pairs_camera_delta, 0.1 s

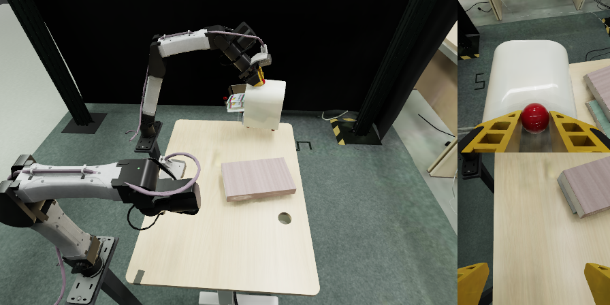R -154 119 721, 5 7 100, 98 16 -6, 93. L 130 -289 1028, 70 58 43, -20 73 -66, 24. Camera 836, 0 -70 -72

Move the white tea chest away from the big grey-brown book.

R: position x=+0 y=+0 z=+0 grip=+1 | L: position x=+9 y=+15 z=+19 rotation rx=-1.6 ry=+0.6 rz=+3.7 grip=-24
